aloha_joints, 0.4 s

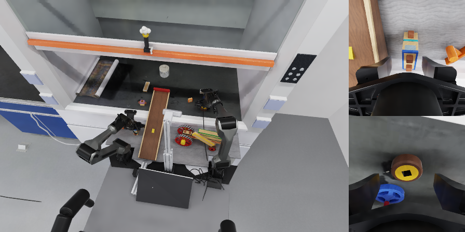R joints 19 102 -74 -1 44 6, 403 -173 50, 40 9 -91, -23 97 0, 77. L joints -19 46 -24 7 53 -26, 156 267 31, 39 -2 -92, -5 100 -4, 57. Camera -461 -101 1108, 57 10 -82, 17 -98 1
[-0.328, 0.797, -0.427, 0.128, 0.919, -0.457, 0.66, 0.326, 1.776, -1.297, -0.024, 0.775, 0.099, 0.90]

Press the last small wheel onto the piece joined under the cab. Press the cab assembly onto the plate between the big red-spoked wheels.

[-0.306, 0.867, -0.369, 0.170, 0.802, -0.444, 0.67, 0.326, 1.776, -1.297, -0.024, 0.775, 0.099, 0.91]
